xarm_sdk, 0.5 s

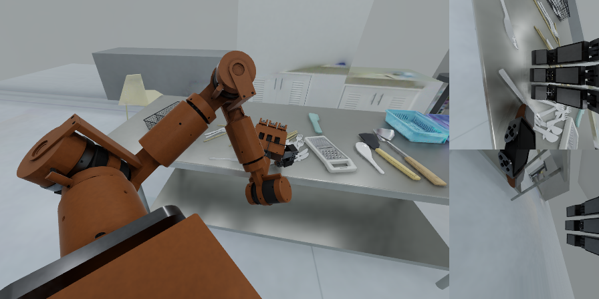R 501 -437 -225, 58 13 -80, -15 99 5, 114, tips -129 -30 147, -227 -163 111, -204 -195 108, -176 -221 95. L 610 432 20, 7 6 -100, 16 98 7, 24, tips -133 66 123, -122 95 121, -97 119 120, -73 143 109. Base. Head 53 35. Camera 57 44 513, 50 65 -57, 80 -60 0
right.set_servo_cartesian([501.3, -437.2, -225.4, 176.2, 36.5, -173.8])
right.set_gripper_position(850)
right.move_thumb(-129.3, -29.7, 147.3)
right.move_index(-227.1, -162.7, 110.7)
right.move_middle(-203.6, -194.8, 108.2)
right.move_ring(-176.3, -221.1, 95.2)
left.set_servo_cartesian([609.8, 432.1, 19.7, 175.9, 3.4, 170.3])
left.set_gripper_position(171)
left.move_thumb(-133.4, 66.2, 122.5)
left.move_index(-122.2, 94.7, 120.9)
left.move_middle(-97.2, 119.5, 120.3)
left.move_ring(-73.1, 143.3, 109.2)
base.move(0.0, 0.0, 0.0)
head.move(52.9, 34.6)

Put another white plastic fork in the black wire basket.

right.set_servo_cartesian([501.4, -437.1, -225.3, 176.3, 36.5, -173.7])
right.move_thumb(-129.0, -29.9, 147.3)
right.move_index(-226.6, -162.5, 111.2)
right.move_middle(-203.0, -194.4, 108.8)
right.move_ring(-176.2, -221.0, 95.3)
left.set_servo_cartesian([610.9, 431.0, 13.2, 176.2, 3.0, 169.7])
left.set_gripper_position(167)
left.move_index(-123.0, 95.5, 121.1)
left.move_middle(-97.6, 119.8, 120.0)
left.move_ring(-73.4, 143.5, 109.1)
head.move(52.8, 34.7)
